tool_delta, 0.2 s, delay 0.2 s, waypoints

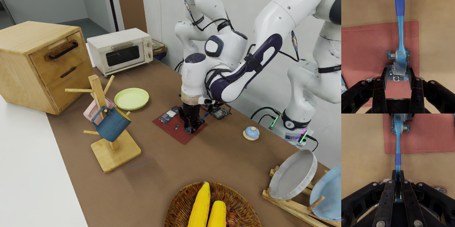R 190 589 688, -26 94 -24, -69 0 73, 9. L 85 625 600, 0 100 1, 65 1 -76, 42. Camera 638, 0 67 75, 100 0 0

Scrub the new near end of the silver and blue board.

R498504501499500502491 L500500504499500498460
